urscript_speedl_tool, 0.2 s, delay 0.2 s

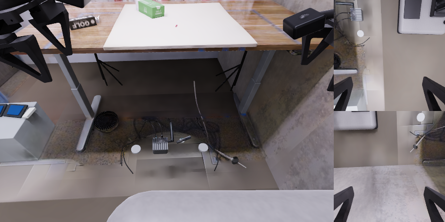R 307 185 287, 0 100 1, 3 -1 100, 89. L -200 152 271, 17 98 0, 4 0 -100, 89. Base. Camera 303, 0 72 69, 100 0 0

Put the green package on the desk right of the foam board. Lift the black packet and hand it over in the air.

speedl(in_tool([0.000, 0.000, -0.066, 0.01, 0.01, 0.01]), a=5) # right
rq_move(2) # right
speedl(in_tool([0.013, 0.001, -0.065, -0.01, 0.01, -0.01]), a=5) # left
rq_move(2) # left
set_base([0.000, 0.000, 0.00])
